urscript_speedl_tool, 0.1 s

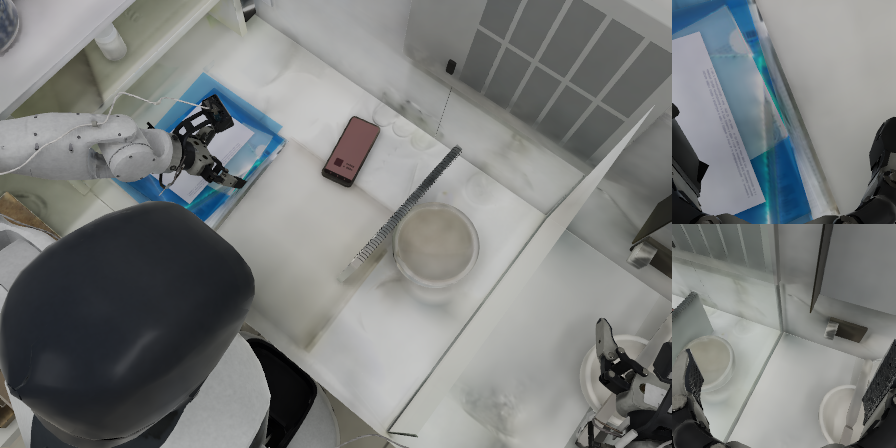R 396 725 101, 28 26 92, 96 1 -29, 120. L -221 1086 502, 59 77 26, 54 -14 -83, 120. Camera 1200, 0 95 32, 100 0 0

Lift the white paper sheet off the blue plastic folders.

speedl(in_tool([0.000, 0.000, 0.000, 0.00, 0.00, 0.00]), a=5) # right
rq_move(0) # right
speedl(in_tool([-0.063, -0.051, 0.025, 0.07, -0.17, -0.30]), a=5) # left
rq_move(0) # left
